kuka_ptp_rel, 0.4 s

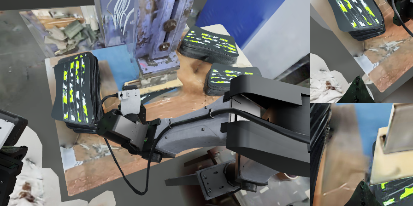R joints 60 110 42 18 44 48, 297 -41 23, 83 4 -55, -3 -99 -12, 0. L joints -45 48 53 -61 -5 -7, 165 167 206, 45 -32 -83, -59 -81 -1, 0. Camera 60 2 574, 36 -24 -90, -28 -95 14

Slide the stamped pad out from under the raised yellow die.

R: PTP_REL {A1 -0.17, A2 2.07, A3 -0.48, A4 2.63, A5 -0.16, A6 -0.18}
